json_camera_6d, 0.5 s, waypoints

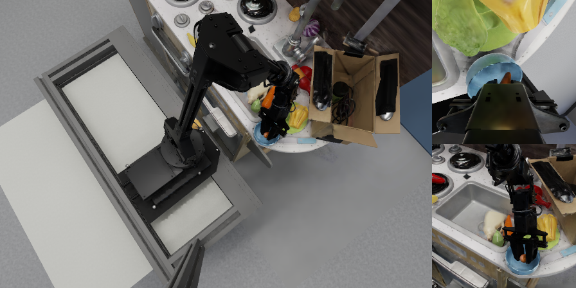R 146 -31 612, -12 71 69, 55 63 -55, 17. Camera 691, 0 -23 -97
{"arm": {"position": [0.146, -0.031, 0.612], "rotation": [0.827, -0.316, 0.464, 0.549, 0.626, -0.553], "gripper": 0.017}}

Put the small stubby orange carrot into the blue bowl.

{"arm": {"position": [0.144, -0.028, 0.622], "rotation": [0.825, -0.316, 0.468, 0.552, 0.627, -0.549], "gripper": 0.015}}
